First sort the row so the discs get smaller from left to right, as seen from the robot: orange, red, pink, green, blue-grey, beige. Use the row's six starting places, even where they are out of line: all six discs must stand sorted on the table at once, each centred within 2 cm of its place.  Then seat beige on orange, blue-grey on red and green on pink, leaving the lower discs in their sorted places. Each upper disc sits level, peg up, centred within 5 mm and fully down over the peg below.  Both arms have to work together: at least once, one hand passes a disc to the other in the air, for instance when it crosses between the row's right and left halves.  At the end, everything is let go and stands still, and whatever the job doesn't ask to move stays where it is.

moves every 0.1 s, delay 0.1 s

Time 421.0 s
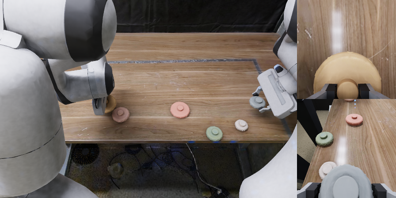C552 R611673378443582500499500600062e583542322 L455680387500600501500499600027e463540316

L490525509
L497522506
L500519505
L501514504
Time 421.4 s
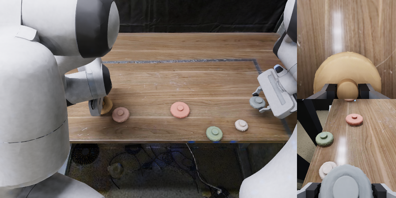C552 R611673378443582500499500600062e583542322 L451687389500600499500501600027e463544323

L501511504
L500508503
L499505504
L500505503
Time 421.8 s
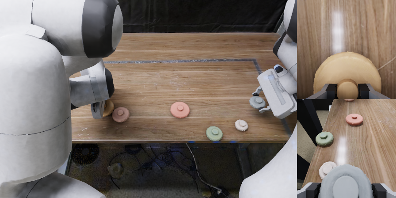C552 R611673378443582500499500600062e583542322 L452691389500600499500501600027e464547326

L502505502
L503505502
L503504501
L503503501
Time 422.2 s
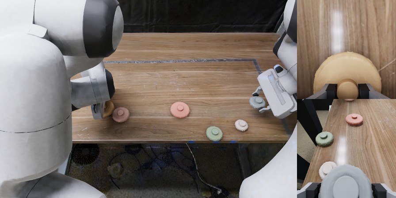C552 R611673378443582500499500600062e583542322 L452692389500600500499500600027e464548327

L502502501
L502501501
L502501501
L502501501
hold
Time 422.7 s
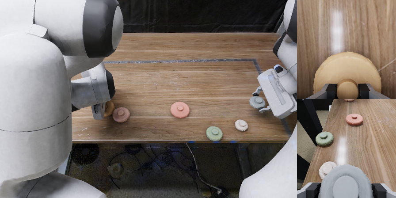C552 R611673378443582500499500600062e583542322 L453693389500600500499500600027e464548327

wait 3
L501499501
L501499501500500500518
L501499501500500500518
L501499501500500500517
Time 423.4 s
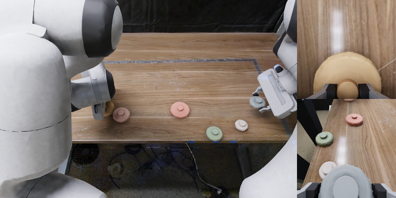C552 R611673378443582500499500600062e583542322 L453693389500600500499500600034e464548327

hold
L497499500
L496499499
L496499499
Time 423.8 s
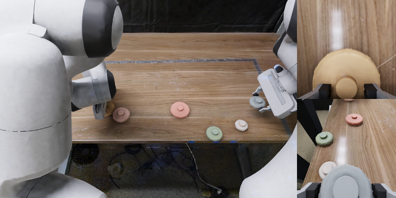C552 R611673378443582500499500600062e583542322 L454693389501600500500500600042e464548327

L497499499
L497491499500499501516
L498482499500499501516
L500471499499500500508
L503460499
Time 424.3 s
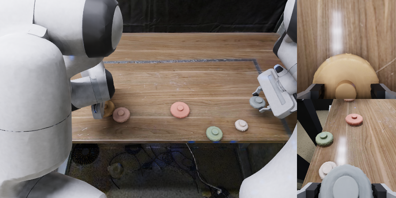C552 R611673378443582500499500600062e583542322 L451691390500600500499500600059e464547326

L517460493
L528464486
L538477478
L539489473
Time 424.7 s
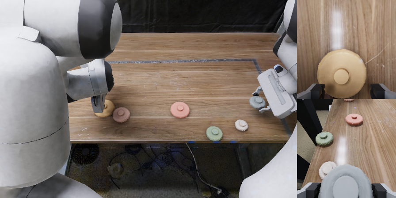C552 R611673378443582500499500600062e583542322 L455683391501600500499500600058e465543321

L535496473
L522497479
L517497483
L515496485
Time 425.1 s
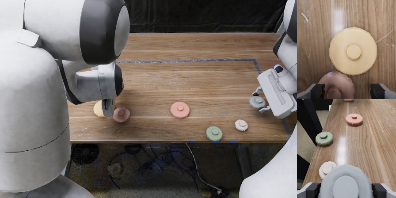C552 R611673378443582500499500600062e583542322 L465683386501600499500501600058e468542318

L515496486
L516496486
L516496487
L515496487
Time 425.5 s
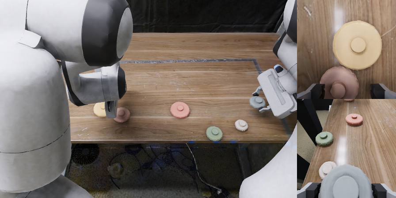C552 R611673378443582500499500600062e583542322 L467684384501600498500502600058e469542317

L514496487
L513496488
L511496489
L509495490
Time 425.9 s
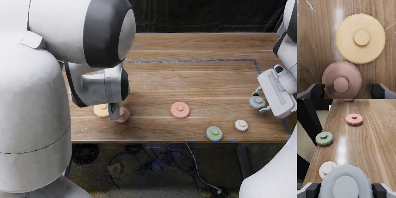C552 R611673378443582500499500600062e583542322 L470685383501600498500502600058e470542317

L507495491
L505495491
L505495491
L505495491
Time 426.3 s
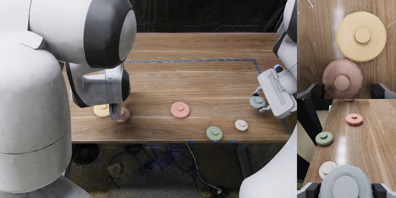C552 R611673378443582500499500600062e583542322 L471685382500600499500501600058e470541317

L505494492
L504494494
L502494497
L500496499
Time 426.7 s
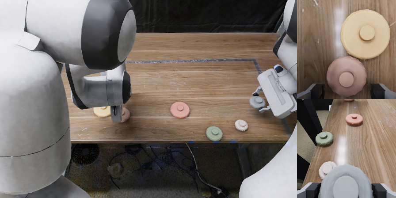C552 R611673378443582500499500600062e583542322 L472684380500600499499501600058e470541316

L498499500
L498501501
L498502501
L498502502
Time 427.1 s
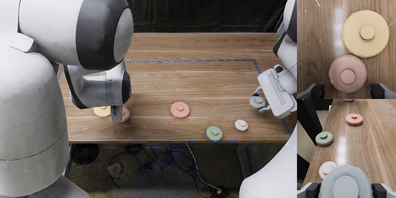C552 R611673378443582500499500600062e583542322 L473683380501600500500500600058e469540314

L498502502
L498502502
L498502502
L498502502
L498502502
L498502502
L499502501
L500502501
L500502501
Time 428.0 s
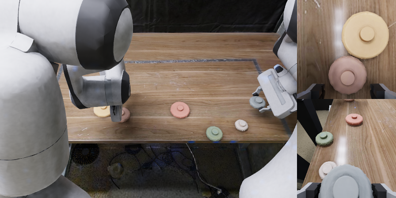C552 R611673378443582500499500600062e583542322 L472683380500600499499501600058e469540314

L500502501
L500502501
L501502502
L501501502
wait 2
